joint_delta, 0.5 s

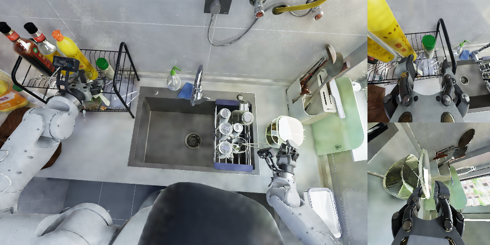R joints -56 -14 21 -110 -94 41 27, 489 -357 121, 99 -2 -10, 9 -39 92, 28. L joints 134 -20 -154 -126 10 24 -42, 450 461 334, 88 10 -46, 12 -99 0, 64. Camera 185 38 931, 31 9 -95, 28 -96 0

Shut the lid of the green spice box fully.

R474535479461469540522499 L500500500500500500500501
